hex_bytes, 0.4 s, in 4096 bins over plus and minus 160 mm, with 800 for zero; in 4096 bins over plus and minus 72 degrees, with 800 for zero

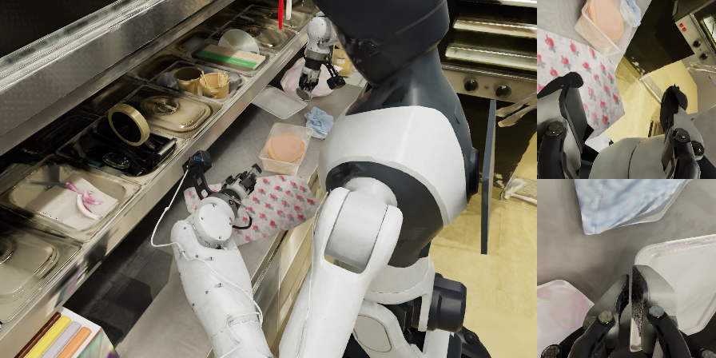R 132 791 1262, -20 95 -23, -64 -31 -71, 1. L -50 652 692, 31 26 92, 67 -74 -1, 61. Camera 843, 0 69 72, 100 0 0

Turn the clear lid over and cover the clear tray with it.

80280A7EE800800800FFF8008008008008008007FA
